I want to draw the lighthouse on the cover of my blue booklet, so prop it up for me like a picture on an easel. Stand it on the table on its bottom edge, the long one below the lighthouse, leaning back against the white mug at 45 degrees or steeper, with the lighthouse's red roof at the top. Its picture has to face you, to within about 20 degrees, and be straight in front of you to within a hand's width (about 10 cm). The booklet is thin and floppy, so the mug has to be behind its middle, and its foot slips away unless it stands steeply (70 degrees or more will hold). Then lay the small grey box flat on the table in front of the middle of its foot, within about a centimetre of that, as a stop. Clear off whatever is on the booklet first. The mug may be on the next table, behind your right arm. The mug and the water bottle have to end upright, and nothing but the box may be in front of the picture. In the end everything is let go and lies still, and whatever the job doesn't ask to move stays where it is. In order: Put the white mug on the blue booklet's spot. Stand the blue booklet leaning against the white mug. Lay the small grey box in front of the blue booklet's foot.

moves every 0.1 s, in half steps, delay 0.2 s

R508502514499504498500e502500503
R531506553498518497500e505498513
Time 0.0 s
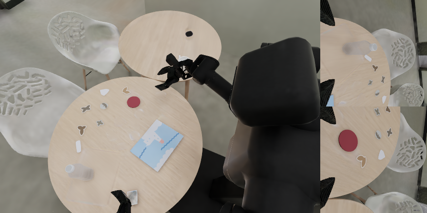C560 R485702404420559511514502599095e599660342 L442668245438559552564501576095e553656200

R566510608496536493500e514494527
R603514643494550490500e521490539
R633512663493558488500e526486548
R658506662493560483500e528482551
R671498648492558482500e527478554
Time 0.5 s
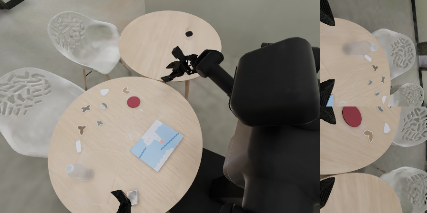C560 R504705430431565532547505588095e602658348 L442668245438559552564501576095e553656200

R666486625493554483500e526476552
R653478598493546483500e526476548
R630474572494536485500e520478542
R597474550496526489500e516482530
R558482528499516494500e509488520
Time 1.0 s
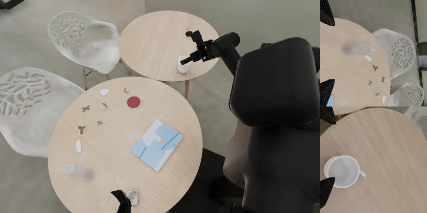C560 R543703457461577550580502559095e607654359 L442668245438559552564501576095e553656200

R524490514499506498500e505494509
R506498503
hold
hold
hold
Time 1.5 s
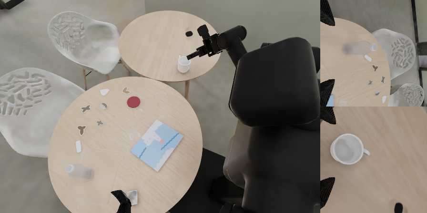C560 R550701460467579552584500554095e609652362 L442668245438559552564501576095e553656200

hold
R483516498502500499460
R463530496502500499460
R449542488498498501460
R447542489498500501468
R449542493498500501483
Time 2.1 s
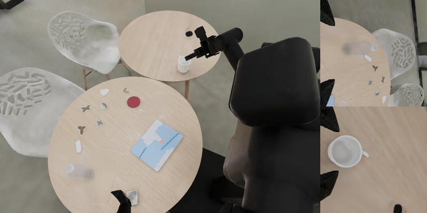C560 R544705461467578552584500554059e606653362 L442668245438559552564501576095e553656200

R447544492498498501491e478502506
R459550501e486498511
R469554507
R482552513
R485544514
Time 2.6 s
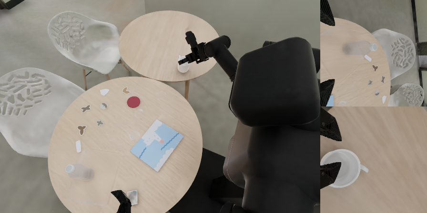C560 R534716461467579552584500554043e600653363 L442668245438559552564501576095e553656200

R489536513
R492520507
R495516503
R494516506
R494518506
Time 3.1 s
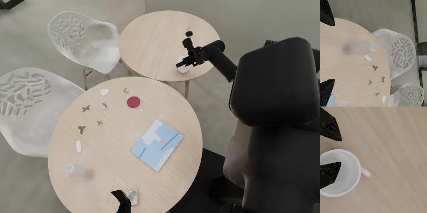C560 R532724464467579552584500554043e597653365 L442668245438559552564501576095e553656200

R494514506
R493514504
R495514503
R495514503
R496510505
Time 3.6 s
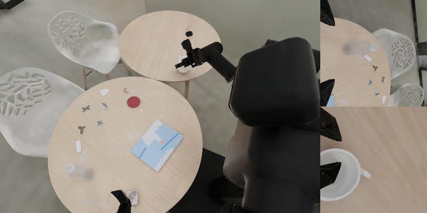C560 R531728465467579552584500554043e596653367 L442668245438559552564501576095e553656200

R497504502
hold
hold
hold
R499500498500500500460
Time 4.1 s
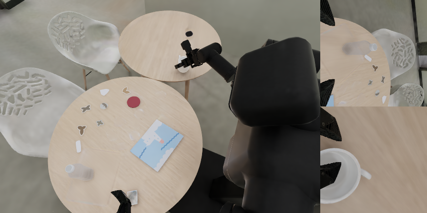C560 R530729466467579552584500554043e595652367 L442668245438559552564501576095e553656200

R499498498500500500460
R499498498500500500467
R500500500500500500487
R500504496498500501489
R500504496498500501489
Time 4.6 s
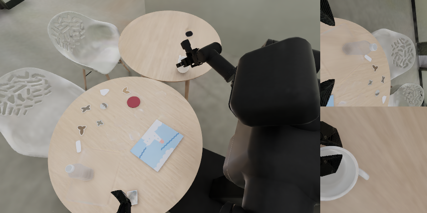C560 R530728466467578552584500554012e595652367 L442668245438559552564501576095e553656200

R500504496498500501489
R500504496
R500504496
R500504496
R500504496
R500504496
R500504496
R500504496
R500504496
R500504496
R500504496
R500504496
R500504496
R497474490500498500490
R494442485500496500490
R480438474503490501490
R471446471505486501490
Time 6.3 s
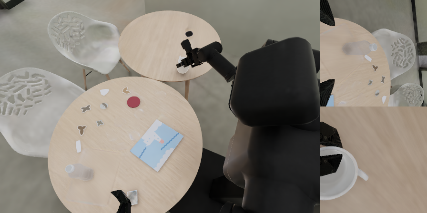C560 R530725462466580549583501556011e596653366 L442668245438559552564501576095e553656200

R466472455503482501490
R462486448503480501490
R463492445503478501490
R462492443503478501490
R463490445504480500490
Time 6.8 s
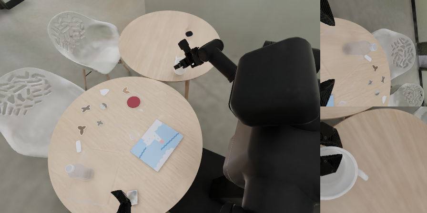C560 R521720450458579544573502568011e601653364 L442668245438559552564501576095e553656200

R462488448504480500490
R461490446503478501490
R462490448504478500490
R462488448504480500490
R461490446503480501490
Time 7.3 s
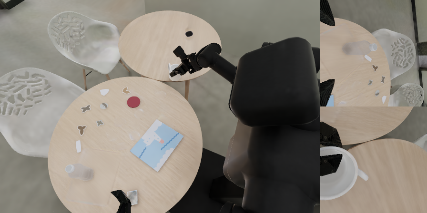C560 R513720434451580535559501580011e605653362 L442668245438559552564501576095e553656200

R461490449504478502490
R461488449505478501490
R462488448504480500490
R460488447504480500490
R458488448505478501490
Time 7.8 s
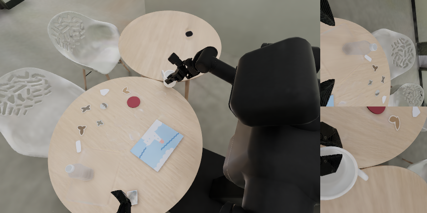C560 R504720418445580525544502590011e606652362 L442668245438559552564501576095e553656200

R456488449504478502490
R458488448504478502490
R456486449504480502490
R456486449504480502490
R455486448504478502490
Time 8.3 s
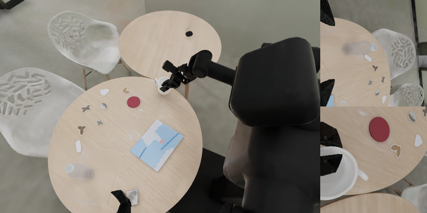C560 R495720402442580515527502596011e605652364 L442668245438559552564501576095e553656200

R455486448505478504490
R455486448505478504490
R455488448504478502490
R453486449504480502490
R454486450504480502490
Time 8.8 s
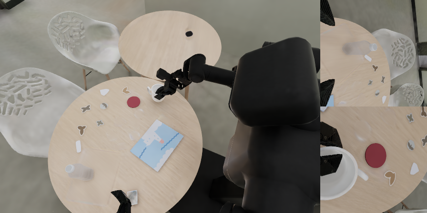C560 R486720386439580503508502600011e601652367 L442668245438559552564501576095e553656200

R456488449504480502490
R456488449504480502490
R455488448504478502490
R453488449505478504490
R453488451505480504490
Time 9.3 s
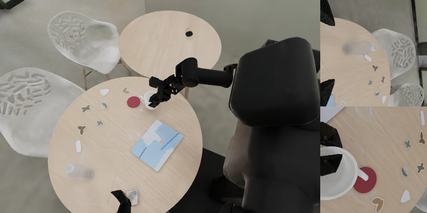C560 R477720370440580492489502599011e594651369 L442668245438559552564501576095e553656200

R455488448502480503490
R453486444502480503490
R451486445503480505490
R450486443503478505490
R451488445502478503490
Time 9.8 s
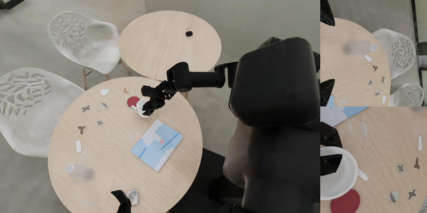C560 R468720355442579482472501596011e584651370 L442668245438559552564501576095e553656200

R450486443502480503490
R449486444503480505490
R449486442503478505490
R452488442502480503490
R451486445502482503490
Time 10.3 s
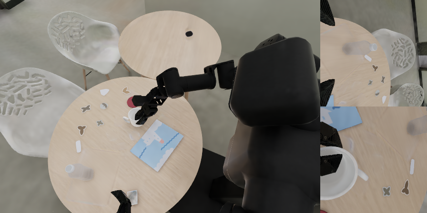C560 R460721340447580471454501589011e572650370 L442668245438559552564501576095e553656200

R464486466502488503490
R470498476501490506490
R473510481503492505490
R480514477501492502490
R480506482501492502490
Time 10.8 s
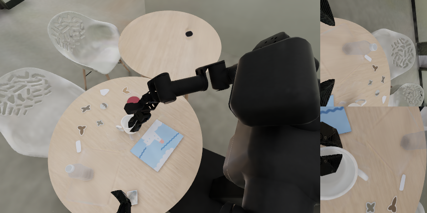C560 R453722330450579466444501583011e564649367 L442668245438559552564501576095e553656200

R483506494
R486506499
R489506502
R489506502
R489506502
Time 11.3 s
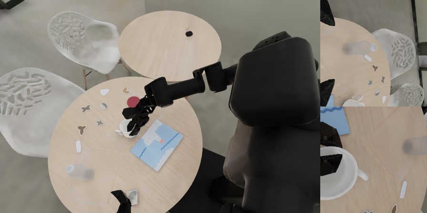C560 R452726327452580464442501581011e560649365 L442668245438559552564501576095e553656200

R491506501
R491504501
R495504503
R498502504
R500502504
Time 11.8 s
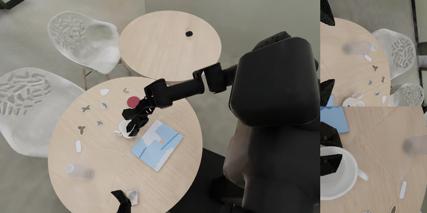C560 R450728327451579464441501581011e560649364 L442668245438559552564501576095e553656200

R500502504
R500502504
R500502504
R500502504
R500502504
R500502504
R500502504
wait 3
R500502504501500502530
R500502504501500502530
R499500503500500500526
R497496502500500500511
R510458508
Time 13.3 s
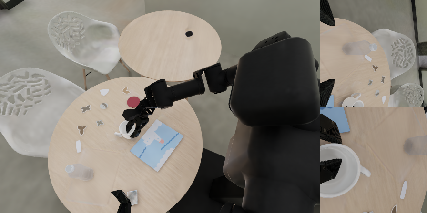C560 R451729327451579464442500581036e561649365 L442668245438559552564501576095e553656200

R523424515
R523402524
R529402525
R515438514
R503478505
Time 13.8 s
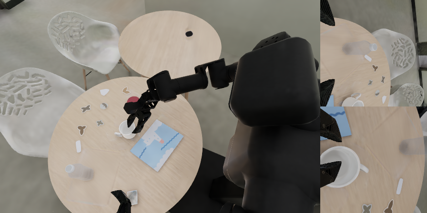C560 R456712331451580464442501581039e564647370 L442668245438559552564501576095e553656200

hold
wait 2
R502500492e500500500
R504502475497498499500e495498499
R507508449498494497500e483496498
R512512426497492495500e472492496
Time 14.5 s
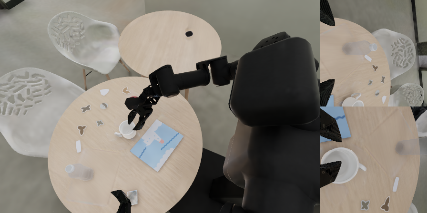C560 R457710330451579463441501581039e565646373 L442668245438559552564501576095e553656200

R522514408497490490500e462488495
R534520401499488487500e456486493
R546524401504486486500e451482492
R561530406507484484500e448478491
R576536420512482481500e447474492
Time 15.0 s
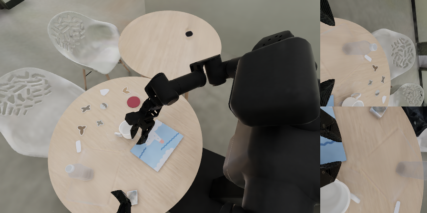C560 R465715307462583458435509576039e557643372 L442668245438559552564501576095e553656200

R587538442517482478500e446472490
R593540464520482479500e448470491
R594538486524482481500e452468493
R595538511528482481500e454466492
R586532528529484483500e456466493
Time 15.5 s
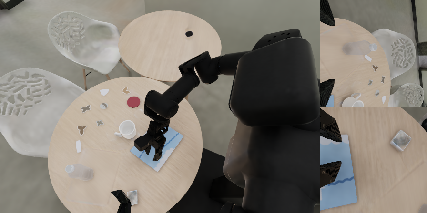C560 R490725294486593467427513567040e545637370 L442668245438559552564501576095e553656200

R575524541529486485500e462468495
R563518549528488488500e469472495
R548512546523490491500e476476495
R534508538517492493500e482482497
R515504526511494496500e489488497
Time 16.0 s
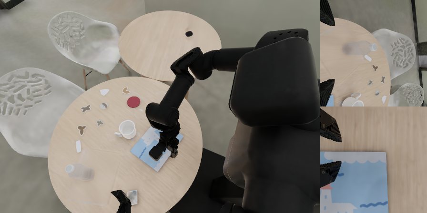C560 R510731303502599488422509561040e538630369 L442668245438559552564501576095e553656200

R502502511504498500500e494494497
hold
hold
hold
hold
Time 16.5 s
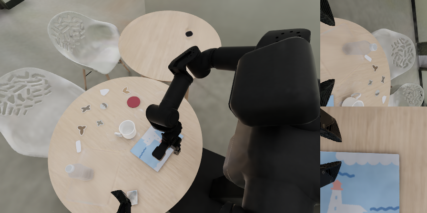C560 R512732306504600492420508560040e536629368 L442668245438559552564501576095e553656200

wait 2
R500514500500500500493
R501528497500500500493
R502534496502500499494
R503530494
R501524495
R502514496
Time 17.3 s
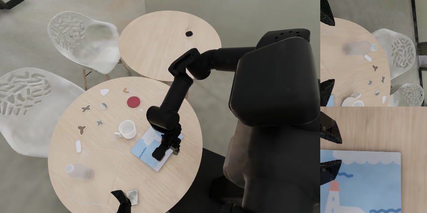C560 R512737306504600493421507560033e536630367 L442668245438559552564501576095e553656200

R501510497
R500512496
R501516497
R502518496
R501516497
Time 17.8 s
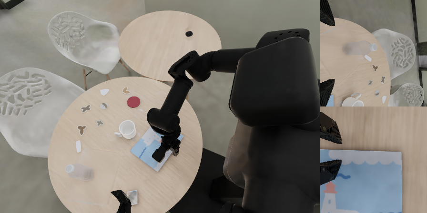C560 R512741305504600493421507560033e536631365 L442668245438559552564501576095e553656200

R501508497
R501504497
hold
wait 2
R501500497500502500467
R501500497500502500467
